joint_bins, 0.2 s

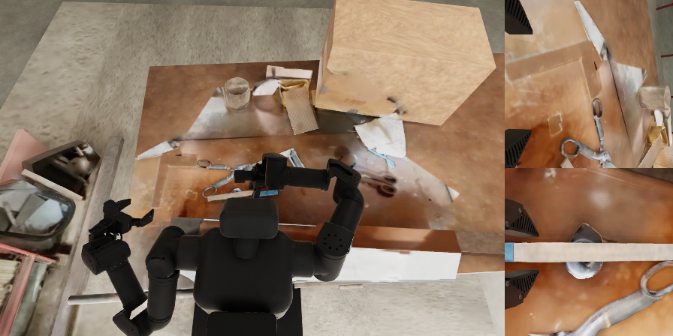R joints -71 -31 89 -112 -27 67 45, 383 -4 38, -4 21 -98, 99 17 0, 43. L joints 36 9 62 -135 5 39 -74, 263 457 149, 75 -28 -60, -36 -93 -2, 108. Camera -169 -26 1324, 47 2 -88, 4 -100 0

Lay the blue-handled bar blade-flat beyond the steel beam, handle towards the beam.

128 128 128 128 128 128 127 13 128 128 128 128 128 128 128 255
